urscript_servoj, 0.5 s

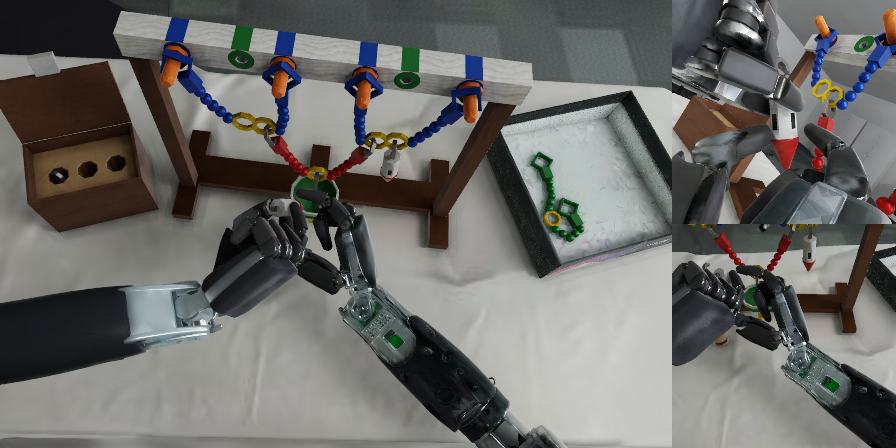R joints -45 -14 38 -78 7 -13 -34, 426 12 187, 48 82 31, 62 -57 55, 28, tips 9 17 127, 9 75 144, -2 35 87, -18 32 83, -36 29 82. L joints -74 46 -76 -100 -112 29 -23, 420 24 205, 95 -32 -2, -30 -89 34, 19, tips -7 12 126, -5 63 143, 4 33 85, 21 31 80, 37 31 78. Camera 154 1 757, 40 -7 -91, -1 -100 7
servoj([-0.7840, -0.2388, 0.6688, -1.3535, 0.1149, -0.2311, -0.5962]) # right
rq_move(180) # right
set_thumb([0.009, 0.017, 0.127]) # right
set_index([0.009, 0.075, 0.144]) # right
set_middle([-0.002, 0.035, 0.087]) # right
set_ring([-0.018, 0.032, 0.083]) # right
set_little([-0.036, 0.029, 0.082]) # right
servoj([-1.2922, 0.7962, -1.3207, -1.7453, -1.9471, 0.5065, -0.3960]) # left
rq_move(204) # left
set_thumb([-0.007, 0.012, 0.126]) # left
set_index([-0.005, 0.063, 0.143]) # left
set_middle([0.004, 0.033, 0.085]) # left
set_ring([0.021, 0.031, 0.080]) # left
set_little([0.037, 0.031, 0.078]) # left

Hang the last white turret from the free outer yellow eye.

servoj([-0.7558, -0.2677, 0.6718, -1.3795, 0.1078, -0.2495, -0.5892]) # right
rq_move(160) # right
set_index([0.009, 0.075, 0.143]) # right
rq_move(236) # left
set_index([-0.005, 0.064, 0.143]) # left
set_middle([0.004, 0.034, 0.085]) # left
